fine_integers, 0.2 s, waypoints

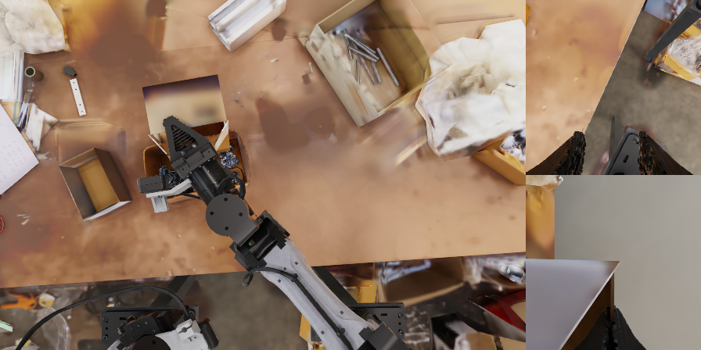R 404 132 249, 82 57 -2, 6 -4 100, 2. L 79 114 210, 21 -41 -89, -89 -45 0, 36. Camera 298 2 857, 4 -3 -100, -1 -100 3
40373,13205,24882,9363,16463,16695,236,7905,11396,20987,24093,-14887,5905,3567

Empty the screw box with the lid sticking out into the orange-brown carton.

43031,10802,25554,12588,16924,15717,0,7909,11395,20980,24099,-14891,5891,3626
